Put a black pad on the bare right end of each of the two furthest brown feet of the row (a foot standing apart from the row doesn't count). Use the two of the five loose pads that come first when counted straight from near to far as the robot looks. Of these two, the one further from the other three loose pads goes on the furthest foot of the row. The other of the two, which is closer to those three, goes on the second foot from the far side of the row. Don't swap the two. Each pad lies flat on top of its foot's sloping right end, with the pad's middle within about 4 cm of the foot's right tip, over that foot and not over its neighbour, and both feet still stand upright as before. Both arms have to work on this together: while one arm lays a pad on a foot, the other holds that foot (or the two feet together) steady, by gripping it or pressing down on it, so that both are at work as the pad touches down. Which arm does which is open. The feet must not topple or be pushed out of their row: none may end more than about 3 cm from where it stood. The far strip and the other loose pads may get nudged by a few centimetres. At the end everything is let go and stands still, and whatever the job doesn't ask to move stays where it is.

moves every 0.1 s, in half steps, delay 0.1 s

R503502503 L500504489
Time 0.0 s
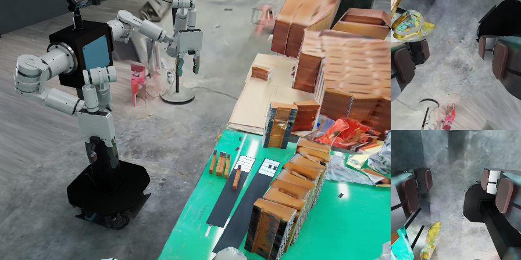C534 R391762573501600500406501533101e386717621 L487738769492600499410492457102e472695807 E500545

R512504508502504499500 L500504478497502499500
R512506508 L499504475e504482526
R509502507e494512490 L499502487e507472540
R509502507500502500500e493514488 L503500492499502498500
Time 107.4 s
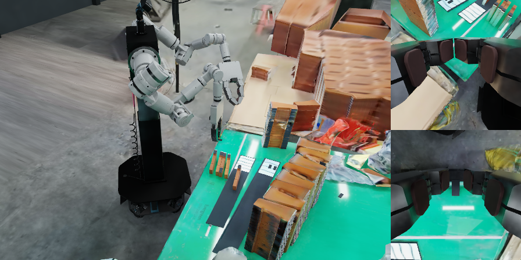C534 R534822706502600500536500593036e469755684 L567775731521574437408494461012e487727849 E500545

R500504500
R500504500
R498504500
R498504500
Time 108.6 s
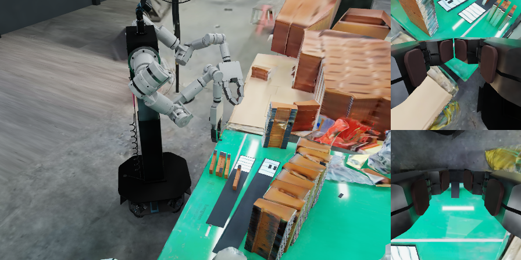C534 R534824706501600500536500593033e468755684 L567775731521574437408494461012e487727849 E500545

R501500496
R500500498500500500495
R500498500500500500495
hold
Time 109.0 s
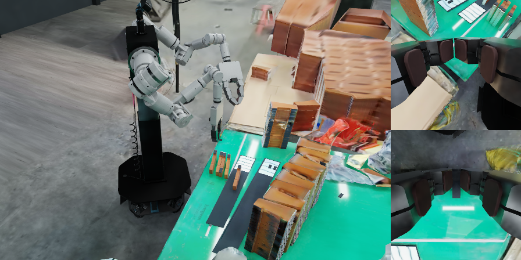C534 R534825705501600500536500593024e468755684 L567775731521574437408494461012e487727849 E500545

hold
hold
hold
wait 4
R500500500500500500495
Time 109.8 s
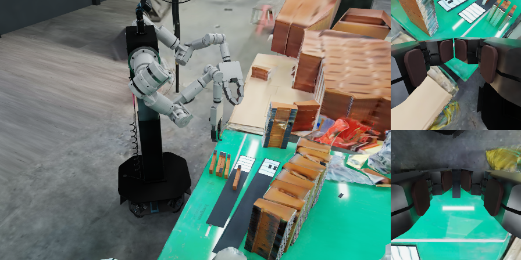C534 R534825705501600500536500593024e468755684 L567775731521574437408494461012e487727849 E500545

R500500500500500500495
hold
hold
hold
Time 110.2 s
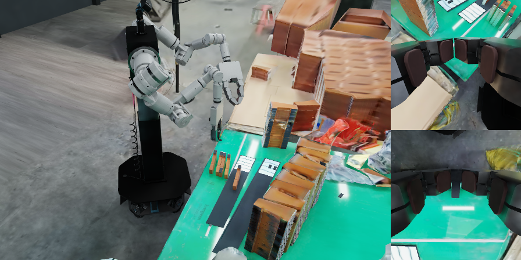C534 R534824705501600500536500593018e468755684 L567775731521574437408494461012e487727849 E500545

hold
hold
hold
hold
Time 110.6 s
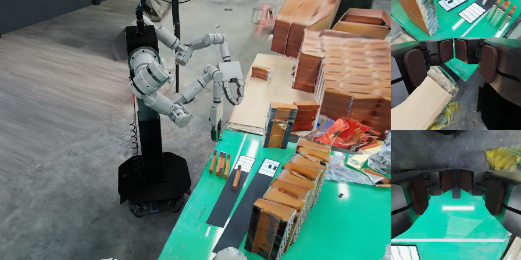C534 R534824705501600500536500593018e468755684 L567775731521574437408494461012e487727849 E500545

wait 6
R500494500
R500488500
R500488500
R502488500
R507484497
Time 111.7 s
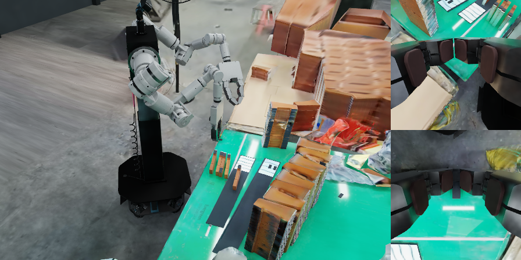C534 R534823705501600499536500593018e469755684 L567775731521574437408494461012e487727849 E500545

R514482492
R520482489
R522484488
R516490493
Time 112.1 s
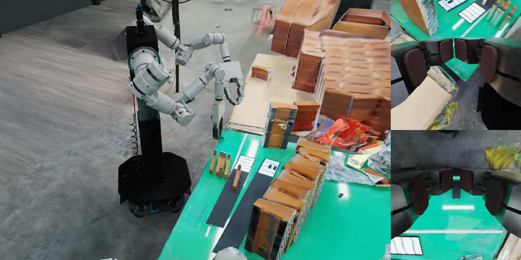C534 R537819704502600500536500593018e472753684 L567775731521574437408494461012e487727849 E500545

R514490492e508486512
R518486489e510482512
R511490498
R502496500
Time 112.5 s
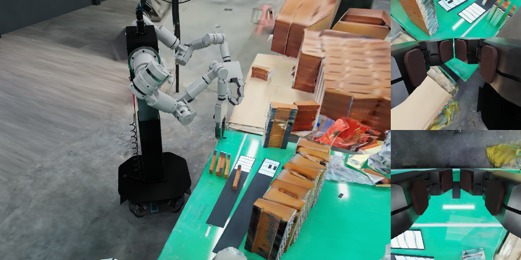C534 R540817701501600500536500593018e474751685 L567775731521574437408494461012e487727849 E500545

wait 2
B500500496
B500500491
B500500487
B500500483
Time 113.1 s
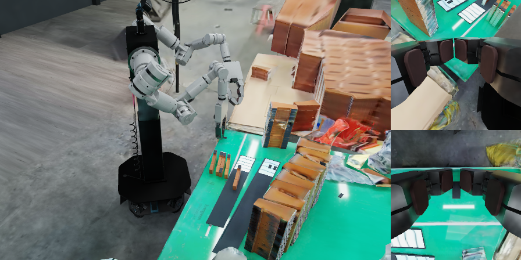C534 R541817701502600500537500593018e474751685 L567775730521574437408494462012e488727848 E500545

B500500481
B500500480
B500500479
B500500479
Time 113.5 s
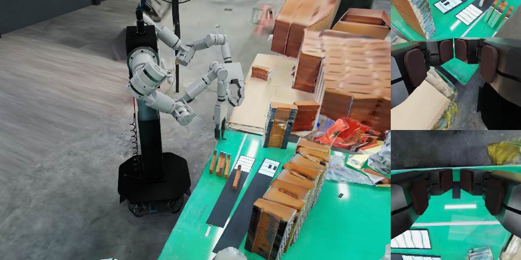C534 R540817697502600500540500592018e473751684 L567775726519574436407494465012e491727846 E500545

B500500479
B500500479
B500500479
B500500484
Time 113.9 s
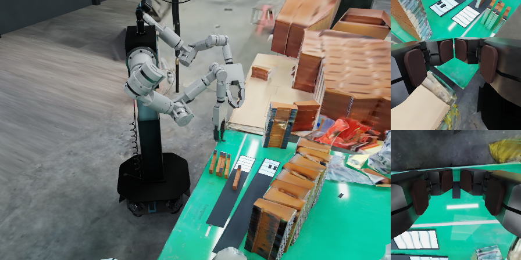C534 R538817693502600499543500590018e471751682 L567775721517574435405494468012e495727844 E500545

B500500489
B500500494
hold
hold
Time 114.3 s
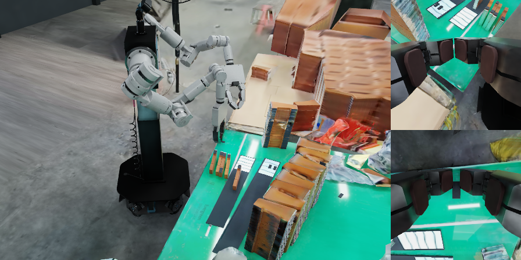C534 R537817691502600499545500589018e470751681 L566775718515574435405494470012e497727843 E500545

hold
hold
R500490494500492500500
R501482488500486500500
R503478484500484500500
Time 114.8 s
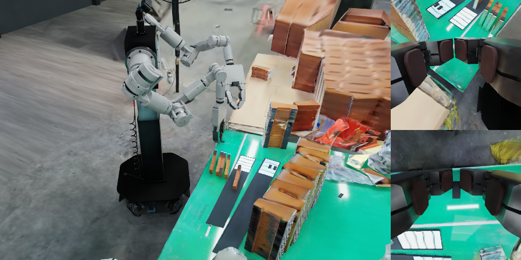C534 R537816690501600500541500591018e470751681 L566775718515574435405494470012e497727842 E500545

R503478482500484500500
R503476482500484500500e505484512
R501482486500488500500e501484516
R499482492502488500500
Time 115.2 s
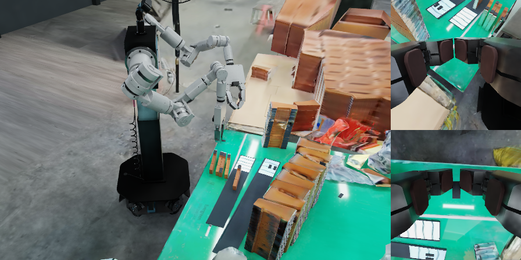C534 R537812686501600499530501596018e473749680 L566775718515574435405494470012e497727842 E500545

R501478486500484500500
R503476482500484500500
R503480486500486500500e507486509
R503482486500486500500e503484514
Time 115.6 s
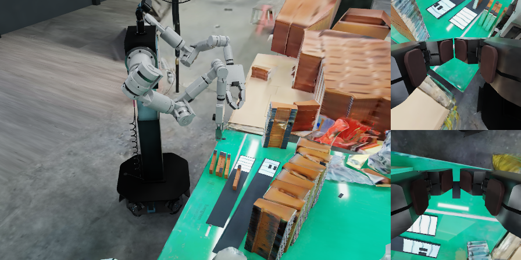C534 R537807683501600500518500598018e475748680 L566775718515574435405494470012e497727842 E500545

R501478490502484500500
R501476484500484500500
R503482484500488500500
R503484482500486500500e508488505
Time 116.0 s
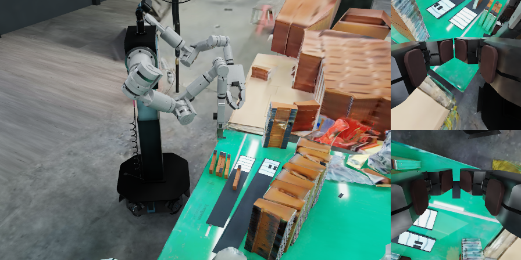C534 R537803681500600500507500600018e477746681 L566775718515574435405494470012e497727842 E500545

R502484478498484502500e509486507
R501482482500484502500
R503486484500488500500
R504490480498488500500
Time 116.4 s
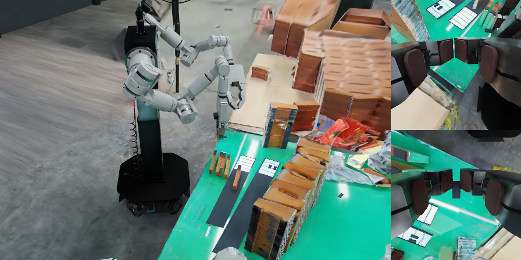C534 R538800677499600499495500600018e480744680 L566775718515574435405494470012e497727842 E500545

R504490476498484502500
R504490472500484502500e512488499
R504492476500488502500e508488505
R502496480498488502500
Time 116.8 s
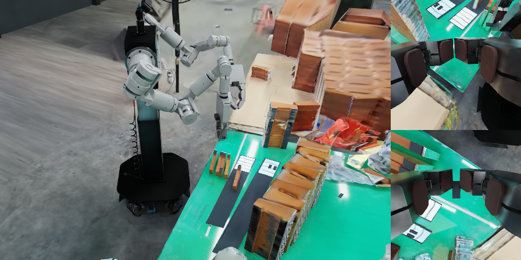C534 R538798671498600498484501599018e483743678 L566775718515574435405494470012e497727842 E500545

R504496474498486502500
R504496472498486504500
R504496472498486504500
R506498472498486502500e508492499
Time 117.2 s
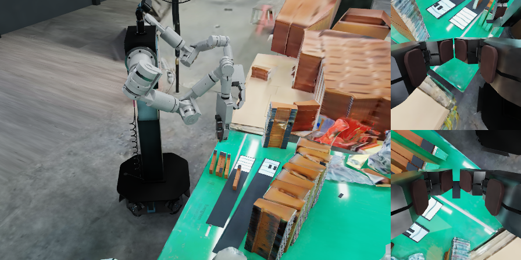C534 R539798667496600497473502596018e485743676 L566775718515574435405494470012e497727842 E500545

R506500470498486502500e506492502
R502500474498488504500
R504500472498488504500
R503500482498492502500
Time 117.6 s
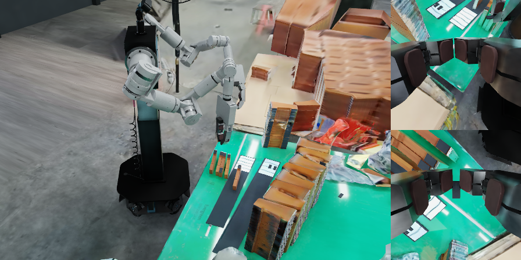C534 R540798661494600495463503593018e487742674 L566775718515574435405494470012e497727842 E500545

R504500480498492502500
R504500474498486502500
R504500470498486502500e506494498
R504500472498486504500e506492500
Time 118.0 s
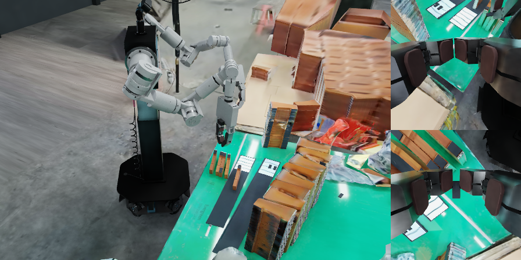C534 R540798655493599492455504589018e489742671 L566775718515574435405494470012e497727842 E500545

R501500484500492502500
R502498480498492502500
R504500474498488504500
R504500472498486504500
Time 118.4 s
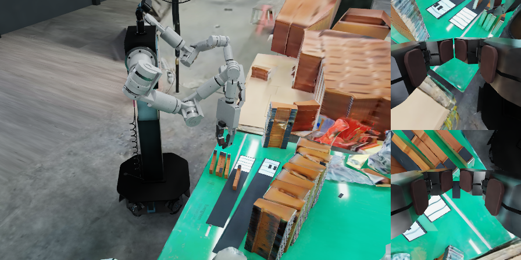C534 R541798651492599491447503585018e490742670 L566775718515574435405494470012e498727842 E500545

R504500470498486502500e504498494
R504500480498492502500e502496502
R501500484498492502500 L497502492
R504500476498488502500 L493502483496500500500
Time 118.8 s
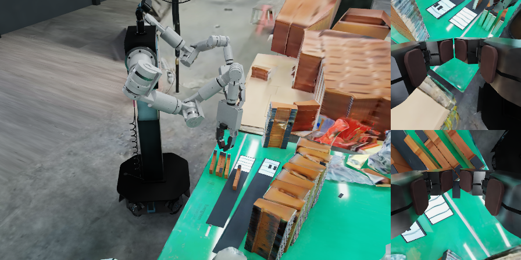C534 R541798646490599488440504580018e492742668 L566775718515574435405494470012e497727842 E500545

R504500472498488504500 L491504481
R504500470498486504500 L491506481496500498500
R504498480498490502500 L495502488
R501498486500494500500e500496506 L491504485496498500500
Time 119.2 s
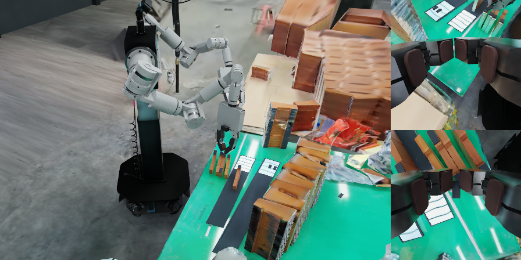C534 R542798641490598486432503573018e493742665 L565777714516573433405494470012e496730842 E500545

R501500484500494500500e500496506 L492506477494498500500
R501502488500492502500 L488508475494500500500
R501500484498492502500 L488506475494498500500
R503498482498492502500 L488508475
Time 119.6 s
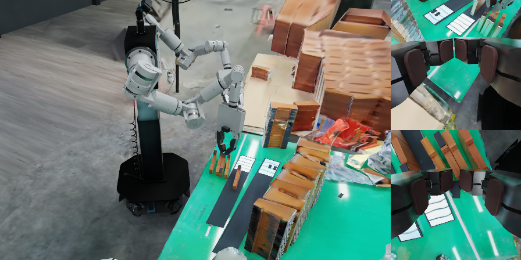C534 R543798638490598485428503569018e494742665 L564778710518570431405494469012e494734841 E500545

R503500484500492502500 L488508475496500500500
R503500484498492502500 L488506475494500498500e479530484
R501500488 L491506483e481526486
R501498488500496502500 L488504479496500502500
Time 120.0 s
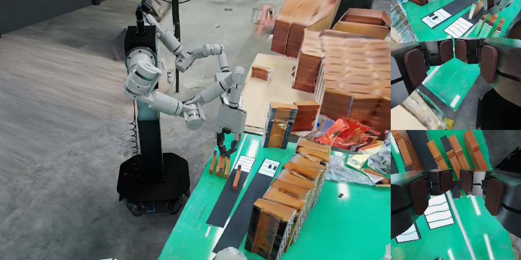C534 R543799634489598483424503565018e494742663 L561780705519568429405494469012e490739839 E500545

R501498486500494502500e502496502 L492504477494498500500
R503500484498492500500e500498504 L490506475494498498500
R501500486498492502500 L488508475494498500500
R501500486500494502500 L488508475494500500500
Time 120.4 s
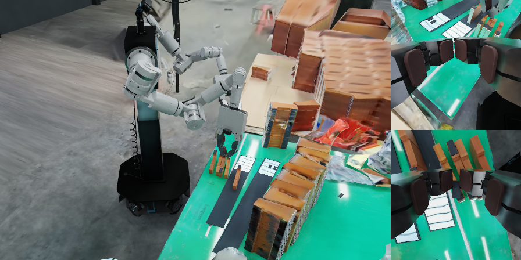C534 R543799631489598482421502561018e495742662 L560780700521564426405493468012e487743837 E500545

R503500486500494502500 L488508475494500500500
R501500484498492502500 L488506475494498500500
R501498484498492502500 L488506475
R501500486500494500500 L488506475496500500500
